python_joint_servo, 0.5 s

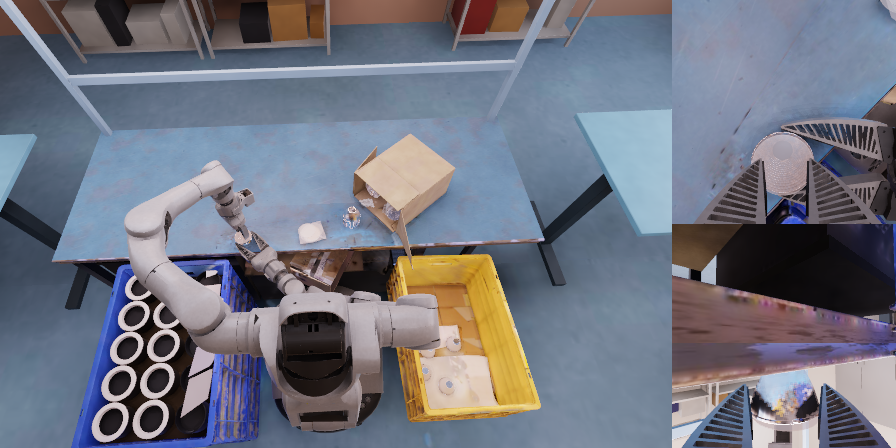R joints -51 8 -77 -39 -155 -29 21, 499 309 34, 75 65 -13, -65 76 0, 69. L joints -22 51 110 -89 -62 69 -28, 508 312 79, -1 0 -100, -73 -69 0, 40. Camera -176 -38 1318, 50 -2 -87, -4 -100 0
right.servo_j([-0.884, 0.135, -1.340, -0.689, -2.710, -0.508, 0.366])
right.gripper.move(0.069)
left.servo_j([-0.381, 0.895, 1.911, -1.546, -1.079, 1.210, -0.497])
left.gripper.move(0.040)

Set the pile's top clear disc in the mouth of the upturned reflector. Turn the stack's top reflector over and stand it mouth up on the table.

right.gripper.move(0.064)
left.servo_j([-0.381, 0.902, 1.909, -1.551, -1.076, 1.210, -0.493])
left.gripper.move(0.026)
